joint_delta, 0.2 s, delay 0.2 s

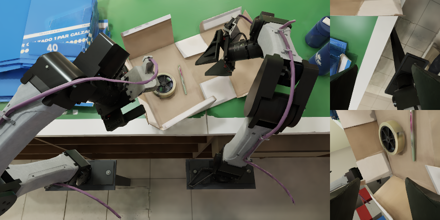R joints -15 109 80 -66 -56 -8, 324 -173 129, 17 81 -56, -8 -55 -83, 69. L joints -42 70 78 -79 9 24, 151 77 215, 14 -34 -93, -92 -39 1, 83. Camera -50 -43 796, 32 0 -95, -1 -100 0

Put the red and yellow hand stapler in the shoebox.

R440539632442643429501 L500500500500500500501
